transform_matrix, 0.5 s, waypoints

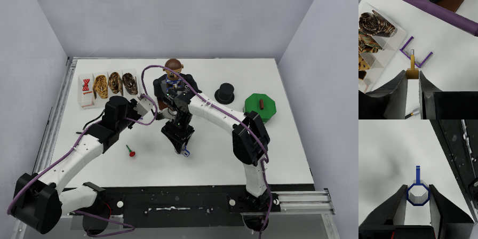R 202 -17 101, -28 26 -92, -76 53 38, 36. L 329 168 165, 79 -35 -51, -58 -69 -43, 16. Camera -170 17 962, 50 -3 -87, -2 -100 3
right matrix: -0.589 -0.758 -0.280 0.202 -0.806 0.530 0.262 -0.017 -0.050 0.381 -0.923 0.101; gripper: 0.036
left matrix: 0.200 -0.583 0.788 0.329 -0.637 -0.688 -0.347 0.168 0.744 -0.433 -0.509 0.165; gripper: 0.016

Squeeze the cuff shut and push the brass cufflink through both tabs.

right matrix: -0.843 -0.472 -0.259 0.230 -0.529 0.639 0.558 0.001 -0.098 0.607 -0.788 0.138; gripper: 0.000
left matrix: -0.075 -0.586 0.807 0.297 -0.895 -0.317 -0.313 0.144 0.439 -0.746 -0.501 0.166; gripper: 0.000
